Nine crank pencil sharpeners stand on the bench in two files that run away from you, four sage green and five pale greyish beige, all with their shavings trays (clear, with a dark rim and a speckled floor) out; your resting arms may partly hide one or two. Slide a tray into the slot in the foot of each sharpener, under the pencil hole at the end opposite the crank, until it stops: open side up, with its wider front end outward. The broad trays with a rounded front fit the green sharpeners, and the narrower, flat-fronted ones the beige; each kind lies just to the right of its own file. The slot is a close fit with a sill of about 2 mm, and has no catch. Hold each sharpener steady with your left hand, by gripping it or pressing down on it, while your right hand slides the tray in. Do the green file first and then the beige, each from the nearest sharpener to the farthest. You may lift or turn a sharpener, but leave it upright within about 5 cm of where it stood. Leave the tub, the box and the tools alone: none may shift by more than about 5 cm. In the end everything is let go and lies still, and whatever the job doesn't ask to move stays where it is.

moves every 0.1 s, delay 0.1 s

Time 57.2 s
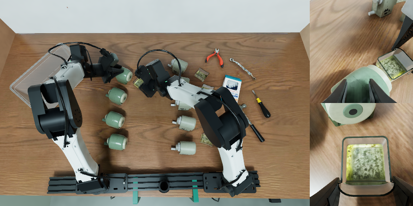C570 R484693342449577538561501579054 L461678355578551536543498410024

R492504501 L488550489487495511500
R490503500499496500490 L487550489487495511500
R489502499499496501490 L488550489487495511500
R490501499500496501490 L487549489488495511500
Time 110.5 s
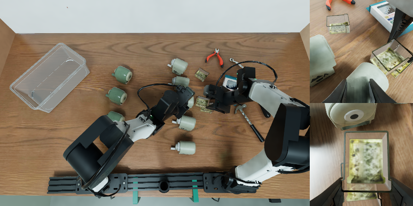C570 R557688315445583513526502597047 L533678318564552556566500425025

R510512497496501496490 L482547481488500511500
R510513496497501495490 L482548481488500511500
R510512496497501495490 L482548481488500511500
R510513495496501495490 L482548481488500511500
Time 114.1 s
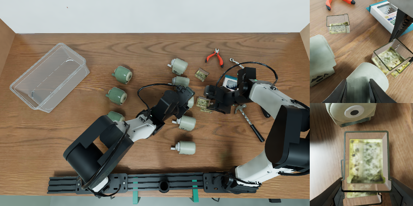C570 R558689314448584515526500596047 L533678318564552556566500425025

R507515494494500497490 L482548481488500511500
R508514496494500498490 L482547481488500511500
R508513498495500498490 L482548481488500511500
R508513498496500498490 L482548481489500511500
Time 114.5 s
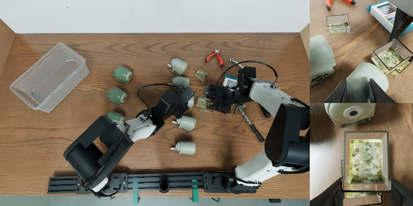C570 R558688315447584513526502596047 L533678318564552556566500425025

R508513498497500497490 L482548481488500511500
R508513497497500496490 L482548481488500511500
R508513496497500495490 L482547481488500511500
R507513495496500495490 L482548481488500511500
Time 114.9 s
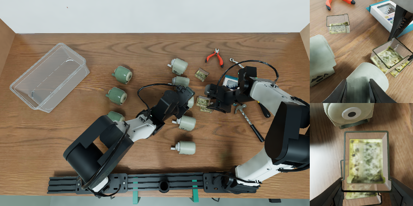C570 R558688315445582513526503596047 L533678318564552556566500425025

R507513495496500495490 L482548481489500511500
R508513495497500495490 L482547481488500511500
R508513496497500495490 L482548481488500511500
R508513495496500495490 L482547481489500511500
R508513495496500495490 L482547481489500511500
R507511500498500497490 L482548481488500511500
R506509506501501499490 L482548481488500511500
R508517501497502498490 L482548481488500511500
R510526497494503496490 L482548481488500511500
R509527493492502495490 L482548481488500511500
R509527489492501494490 L482547481489500511500
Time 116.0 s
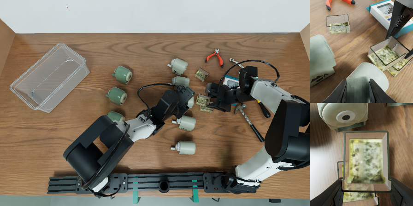C570 R558688317441580515527502596047 L533678318564552556566500425025

R508525487493500492490 L482547481489500511500
R507523487494500490490 L482548481488500511500
R507522487494500490490 L482548481488500511500
R506521487494500490490 L482548481488500511500
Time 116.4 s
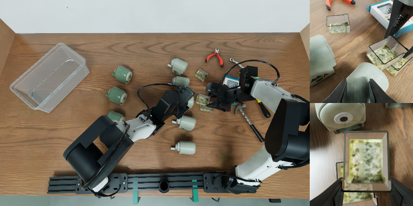C570 R558688317441579515527503596047 L533678318564552556566500425025

R506520487494500489490 L482547481488500511500
R506520487495500489490 L482547481488500511500
R506520487495500490490 L482547481489500511500
R507520487494500491490 L482548481489500511500
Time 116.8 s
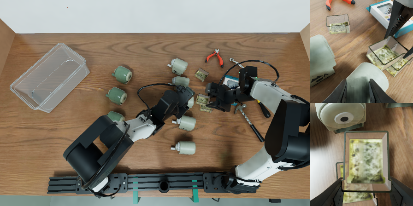C570 R558688317442580515527501596047 L533678318564552556566500425025

R507520487494500491490 L482548481488500511500
R506520488494500491490 L482548481488500511500
R507520487494500491490 L482548481488500511500
R507520487494500491490 L482548481488500511500
R507520487494500491490 L482547481488500511500
R507520487494500491490 L482548481488500511500
R503507491498500492490 L482548481489500511500
R500493495502500492490 L482548481488500511500
R502500486499500490490 L482548480488500511500
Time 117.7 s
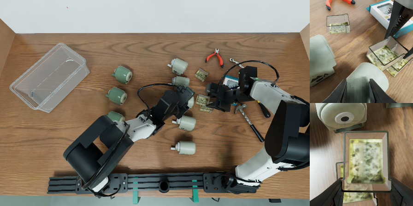C570 R558688317444582515526500596047 L533678318564552556566500425025

R505507479495500489490 L482548481488500511500
R503513481493501492490 L482548481488500511500
R501519484492500495490 L482547481488500511500
R503517489493501497490 L482548481488500511500
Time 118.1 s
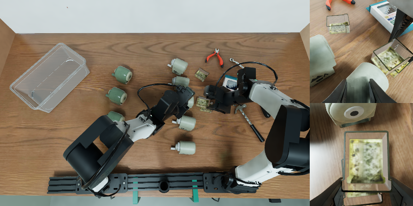C570 R558689315448584515526499597047 L533678318564552556566500425025

R506515493494500497490 L482548481489500511500
R507514495494500498490 L482548481488500511500
R509513497495501498490 L482548481488500511500
R508513497496500498490 L482548481488500511500
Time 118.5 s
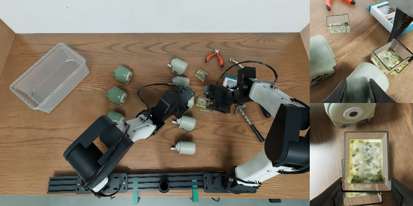C570 R558688315446583514526501597047 L533678318564552556566500425025

R508513497496500497490 L482548481488500511500
R508513497497500496490 L482547481488500511500
R508513496497500495490 L482548481488500511500
R508513495496500495490 L482548481489500511500
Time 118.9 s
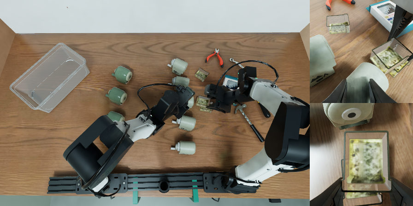C570 R558688315445582513526502597047 L533678318564552556566500425025

R508513495496500495490 L482548481489500511500
R508513495496500495490 L482548481488500511500
R508513496497500495490 L482548481488500511500
R508513496497500495490 L482548481488500511500
R508513495496500495490 L482548481488500511500
R508512499498501497490 L482548480488500511500
R508510505500501499490 L482547481489500511500
R510518500496502497490 L482548481488500511500
R512527497493503495490 L482548481488500511500
R511528492492502494490 L482548481488500511500
R510529488491502493490 L482547481488500511500
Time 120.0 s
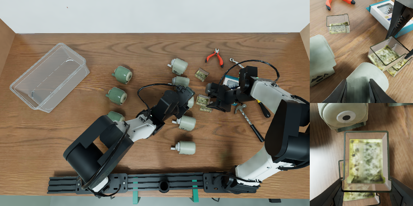C570 R558688317441580514527503596047 L533678318564552556566500425025

R508526487492500491490 L482548481488500511500
R507523487494500490490 L482547481489500511500
R507522488495500490490 L482548481488500511500
R506521488495500490490 L482548481488500511500
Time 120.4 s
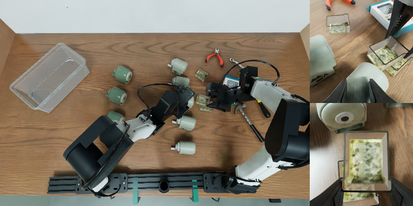C570 R558688317441579515528503596047 L533678318564552556566500425025

R506520488495500489490 L482548481488500511500
R506520488495500489490 L482548481488500511500
R506520488494500490490 L482548481488500511500
R507520488494500491490 L482548481489500511500
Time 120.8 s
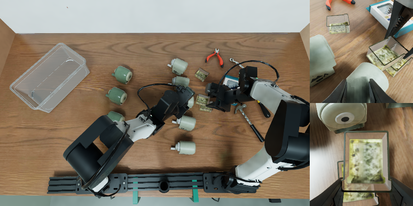C570 R558688317442580515527501596047 L533678318564552556566500425025

R507520488494500491490 L482548481488500511500
R507520488494500491490 L482548481488500511500
R507520488494500491490 L482548481488500511500
R507520488494500491490 L482548481489500511500
R507520488494500491490 L482548481489500511500
R507520488494500491490 L482548481488500511500
R505508491497501491490 L482548481488500511500
R503495494501501491490 L482547481488500511500
R505501486498501489490 L482548481488500511500
R507508479495501488490 L482548481489500511500
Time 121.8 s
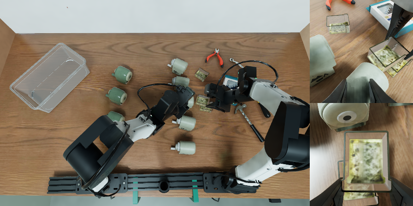C570 R558688316445582515527500596047 L533678318564552556566500425025

R504515480493501492490 L482548481488500511500
R502520482491500495490 L482548481488500511500
R504518489492500497490 L482548481489500511500
R506516494494500497490 L482548481488500511500
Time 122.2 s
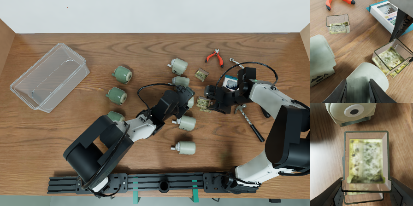C570 R558689314448584514527500596047 L533678318564552556566500425025

R507514496495500498490 L482548481488500511500
R508514498496500498490 L482548481488500511500
R507513497496500498490 L482547481489500511500
R508513497496500497490 L482548481489500511500
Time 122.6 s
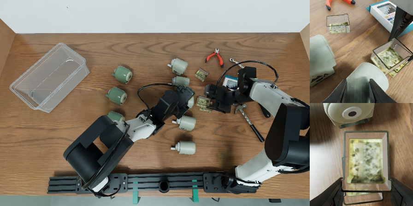C570 R558688315446583514527501596047 L533678318564552556566500425025

R508513496496500496490 L482548481488500511500
R508513496497500495490 L482548481488500511500
R508513496497500495490 L482548481489500511500
R508513495496500495490 L482548480488500511500
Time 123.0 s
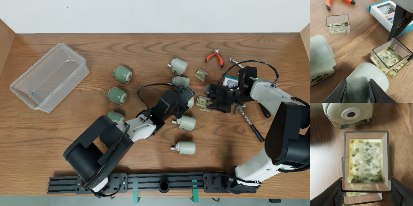C570 R558688315445582513526502596047 L533678318564552556566500425025

R508513495496500495490 L482548481488500511500
R508513496497500495490 L482548481488500511500
R508513496497500495490 L482547481489500511500
R508513495496500495490 L482547481489500511500
R507512497497500497490 L482548481488500511500
R506510500498500499490 L482548481488500511500
R508518499495501498490 L482548481488500511500
R511527497493502495490 L482548481489500511500
R510527493492502495490 L482548481488500511500
R509528487491501494490 L482548481488500511500
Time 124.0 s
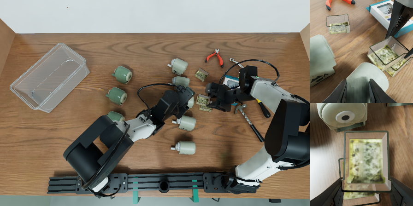C570 R558688317441580514527503596047 L533678318564552556566500425025

R508526486493500492490 L482547481489500511500
R507523487494500490490 L482548481488500511500
R507522487494500490490 L482548481488500511500
R506521487495500489490 L482548481488500511500
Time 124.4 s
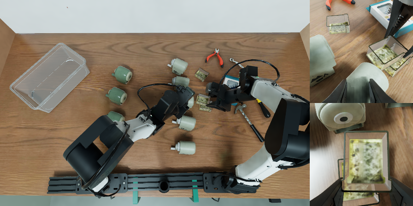C570 R558688317441579514527503596047 L533678318564552556566500425025

R506520487495500489490 L482548481488500511500
R506520487495500489490 L482547481489500511500
R506520487494500490490 L482548481488500511500
R507520487494500491490 L482548480488500511500
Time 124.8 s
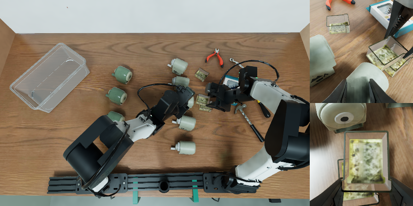C570 R558688317442580515527501596047 L533678318564552556566500425025

R507520488494500491490 L482548481489500511500
R507520488494500491490 L482548481488500511500
R507520488494500491490 L482548481488500511500
R507520488494500491490 L482548481489500511500
R507520488494500491490 L482548481488500511500
R507520488494500491490 L482548481488500511500
R504507491498501492490 L482547481489500511500
R501494495502501492490 L482548481488500511500
R504500489500501489490 L482548481488500511500
R506507484497501488490 L482548481489500511500
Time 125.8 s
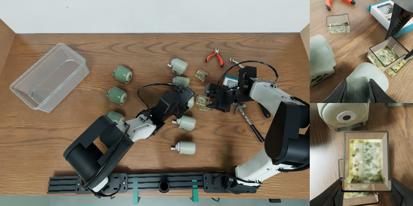C570 R558688316445582515526500596047 L533678318564552556566500425025

R504513485495501492490 L482547481489500511500
R502519485493501495490 L482548481488500511500
R504517490494501497490 L482548481488500511500
R506515492494501498490 L482548481488500511500
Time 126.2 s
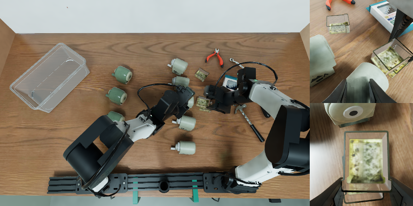C570 R558689315448584515526499596047 L533678318564552556566500425025

R507514494494500498490 L482548481488500511500
R508513496495500498490 L482548481488500511500
R508513497496500497490 L482548481488500511500
R508513497496500497490 L482547481489500511500
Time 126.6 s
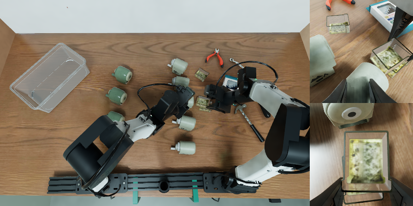C570 R558689315446583514526500596047 L533678318564552556566500425025

R508513496496500496490 L482548481489500511500
R508513496496500496490 L482548481488500511500
R508513496496500495490 L482548481488500511500
R508513496496500495490 L482548481488500511500
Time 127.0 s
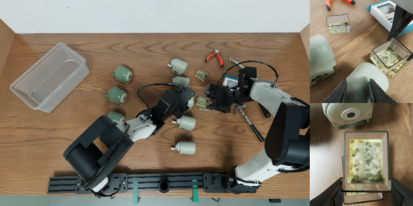C570 R558688315445582514526501596047 L533678318564552556566500425025

R508513496497500495490 L482548481488500511500
R508513496497500495490 L482548481488500511500
R508513495496500495490 L482548481489500511500
R508513494496500495490 L482547481489500511500
R508513495497500495490 L482548481488500511500
R506511498497500497490 L482548481488500511500
R505509499497501500490 L482548481488500511500
R507517497494502499490 L482547481489500511500
R509525493491502497490 L482547481489500511500
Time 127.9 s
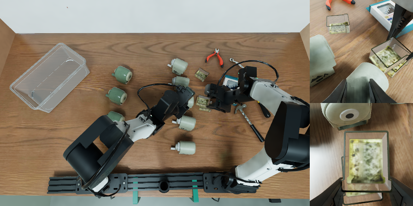C570 R558688316444582514527502596047 L533678318564552556566500425025

R508526489491501496490 L482548481488500511500
R508527485491501495490 L482548481488500511500
R507525484492500492490 L482548481488500511500
R506523486493499491490 L482548481489500511500
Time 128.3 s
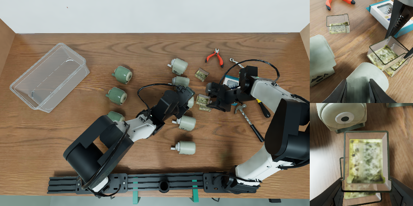C570 R558688317441580514528504596047 L533678318564552556566500425025

R506522486494500490490 L482547481489500511500
R506521487495500490490 L482548481488500511500
R506521487495499490490 L482548481488500511500
R506520487495499490490 L482548481488500511500
R506520488495499490490 L482548481488500511500
R506520488494500490490 L482548481489500511500
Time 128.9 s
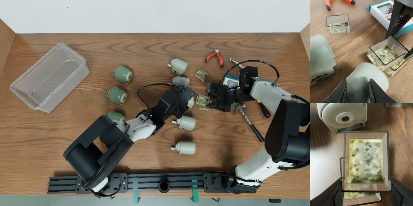C570 R558688317442580515527502596047 L533678318564552556566500425025

R506520488494500490490 L482547481489500511500
R506520488494500491490 L482548480488500511500
R507520488494500491490 L482548481488500511500
R507520488494500491490 L482548481488500511500
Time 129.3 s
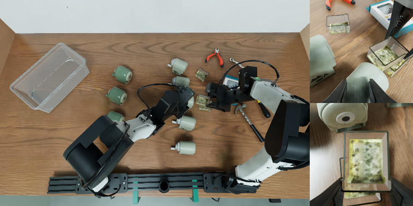C570 R558688317442580515527502596047 L533678318564552556566500425025

R507520488494500491490 L482548481488500511500
R507520488494500491490 L482548481488500511500
R505508491499500491490 L482548481488500511500
R503497494503500491490 L482547481489500511500
R505503489500500488490 L482548481489500511500
R507509484497501487490 L482548481488500511500
R505516484495501491490 L482548481488500511500
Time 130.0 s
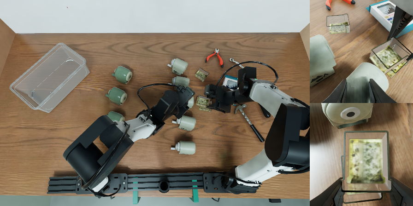C570 R558689315447583515526499597047 L533678318564552556566500425025

R503521484492501494490 L482548481488500511500
R505519488492501496490 L482547481489500511500
R507516492493501497490 L482547481489500511500
R508515494494500497490 L482548481488500511500
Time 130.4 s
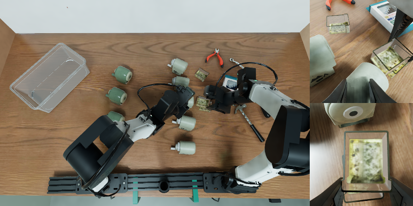C570 R558689315448584515526499596047 L533678318564552556566500425025

R509514496494500497490 L482548481488500511500
R508513496495500497490 L482548481489500511500
R509513497496500497490 L482547481489500511500
R508513496496500496490 L482548481488500511500
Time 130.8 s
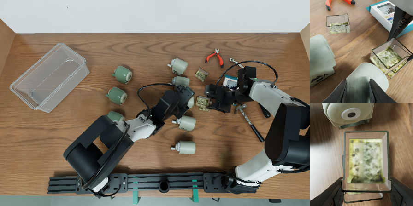C570 R558688315446583514526501597047 L533678318564552556566500425025

R508513496496500496490 L482548481488500511500
R508513495496500495490 L482548481488500511500
R508513495496501495490 L482548481488500511500
R508513495497501495490 L482548481488500511500
R508513495496501495490 L482548481489500511500
R508514494496501495490 L482548481488500511500
R508513494496501495490 L482548481488500511500
R507512496496501497490 L482548481488500511500
R506511500497501499490 L482548481488500511500
R509519499495502498490 L482548481489500511500
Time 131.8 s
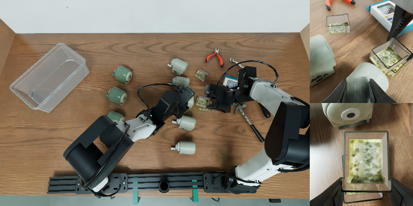C570 R558688316444582514526502596047 L533678318564552556566500425025

R512527497493503495490 L482547481489500511500
R511528492492502494490 L482548481488500511500
R510529487491502493490 L482548481488500511500
R508526486492501492490 L482548481489500511500
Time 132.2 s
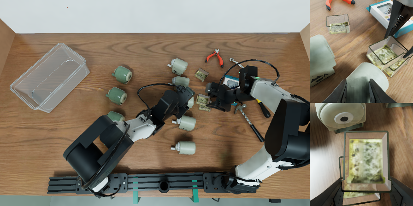C570 R558688317441580515527503596047 L533678318564552556566500425025

R507524487493500491490 L482548481488500511500
R507522487494500490490 L482548481488500511500
R507521487495500490490 L482548481488500511500
R507520487495500490490 L482548481489500511500
R506520487495500490490 L482548481488500511500
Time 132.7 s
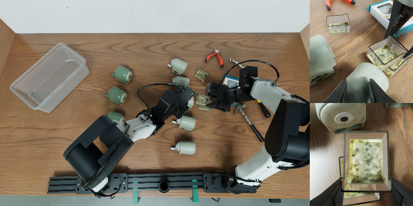C570 R558688317441580515527502596047 L533678318564552556566500425025

R506520488494500490490 L482548481488500511500
R506520488494500490490 L482548481489500511500
R507520488494500490490 L482548481488500511500
R507520488494500490490 L482548481488500511500
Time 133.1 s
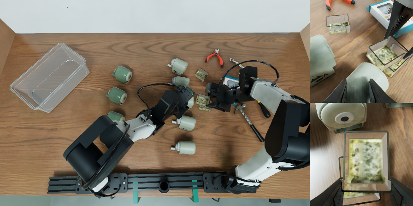C570 R558688317442580515527501596046 L533678318564552556566500425025

R507520488494500491490 L482548481488500511500
R507520488494500491490 L482548481488500511500
R507520488494500491490 L482547481489500511500
R507520488494500491490 L482548481488500511500
R504495500501501494490 L482548480488500511500
R500470513508501498490 L482548481489500511500
R502473514505501497490 L482548481488500511500
R502478517502502498490 L482548481488500511500
R504484522501503498490 L482547481489500511500
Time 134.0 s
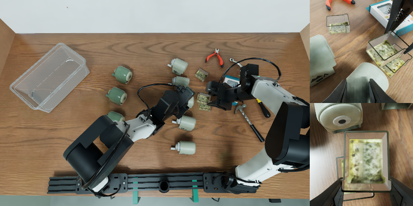C570 R559685319444581517527499596046 L533678318564552556566500425025

R505489525500504498490 L482548481488500511500
R506494529499504498490 L482548480488500511500
R507496530498505497490 L482548481488500511500
R507499531499504497490 L482548481488500511500
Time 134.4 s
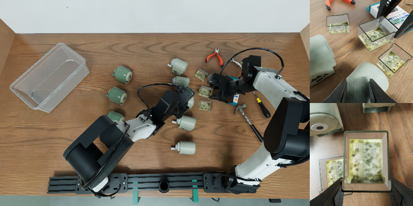C570 R561683326446583517530499595046 L533678318564552556566500425025

R506502530499504497490 L482548481488500511500
R503515518498503498490 L482547481489500511500
R500526506497502498490 L482548481489500511500
R498526501 L482548481488500511500
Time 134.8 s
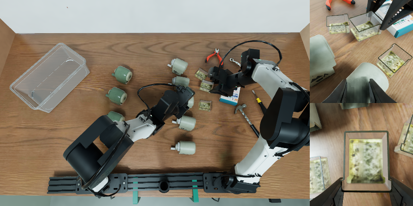C570 R564687334449584517533501594046 L533678318564552556566500425025

R496523498 L482548481488500511500
R496518496 L482548481488500511500
R496513496 L482548481488500511500
R498491508505501500490 L482548481489500511500
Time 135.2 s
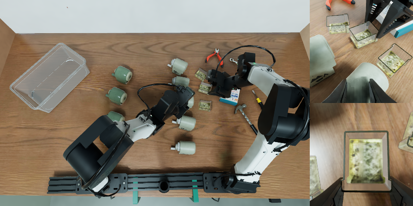C570 R564693334450585517533501594046 L533678318564552556566500425025

R500470519511501499490 L482548481489500511500
R503462522513501500522 L482548480488500511500
R505456524515501500522 L482548481488500511500
R505453525516500500514 L482548481488500511500
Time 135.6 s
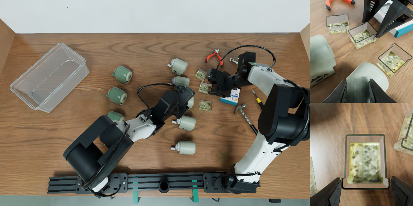C570 R564691336450585520533497594060 L533678318564552556566500425025

R503454523515500500500 L482548481488500511500
R502456517512500501500 L482548481489500511500
R502456510509500501500 L482548481488500511500
R501467499503501502500 L482548481488500511500
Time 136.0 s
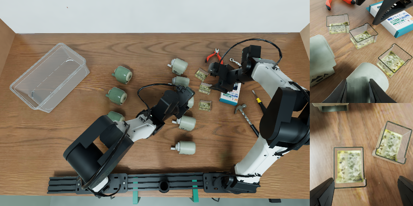C570 R565683340451583527533489594067 L533678318564552556566500425025

R499478492498501502500 L482548481489500511500
R497494490496500502500 L482548480488500511500
R496504491495500502500 L482548480488500511500
R496508492495499502500 L482548481488500511500
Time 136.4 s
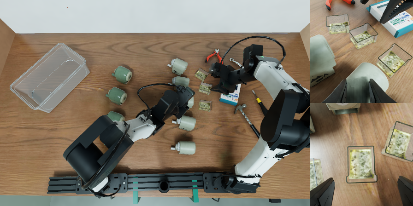C570 R564681336450584522533495594067 L533678318564552556566500425025

R496513491494499503500 L482548481489500511500
R496514492495499502500 L482547481489500511500
R496511493496499502500 L482548481488500511500
R496506494497499502500 L482548481488500511500
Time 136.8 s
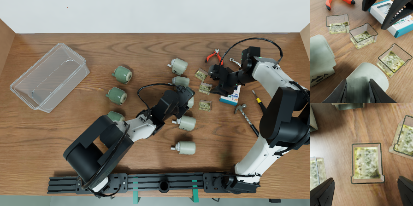C570 R564684335449584518533500594067 L533678318564552556566500425025

R497504495 L482548481488500511500
R497503496 L482548481488500511500
R498502497 L482547481489500511500
R498501497 L482547481489500511500
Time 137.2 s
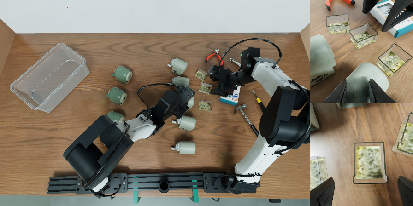C570 R564685334449585516533502594067 L533678318564552556566500425025

R498501497 L482548481488500511500
R497501498 L482548481488500511500
R498501498 L482548481488500511500
R498501498 L482548481489500511500
R499501498 L482548481489500511500
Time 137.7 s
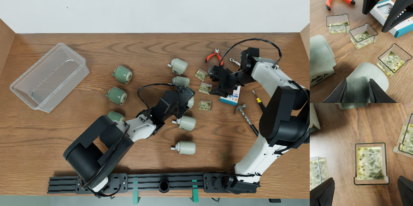C570 R563685334448584516533503594067 L533678318564552556566500425025

L482548481488500511500
L482548480488500511500
L482548481488500511500
L482548481488500511500
R501488496505497500506 L482548481488500511500
R502476491509494501506 L482547481489500511500
